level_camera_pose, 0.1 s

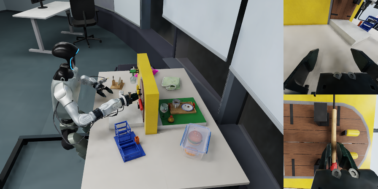R -22 731 1049, 83 1 56, 0 -100 1, 11. L -246 866 1256, 80 34 -49, -44 -23 -87, 83. Camera 909, 0 57 82, 100 0 0
R495683512583501556500400501011 L438717564580534451456477413083

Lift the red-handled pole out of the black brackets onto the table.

R493683512583501556500400501000 L440715562580534451456478413044
